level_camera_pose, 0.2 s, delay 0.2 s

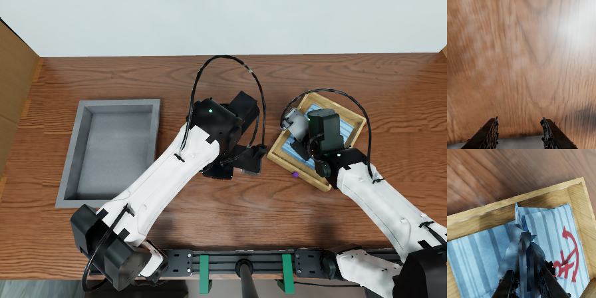R 223 674 302, 2 75 66, 69 -49 53, 12. L -23 605 176, -1 100 -1, -14 -1 -99, 27. Camera 799, -3 94 35, 100 3 0
R556669326502575566569451553012 L494651294499600499486499401027

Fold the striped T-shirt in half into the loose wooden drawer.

R557658331534565568553427543000 L494651294500600499486499401027
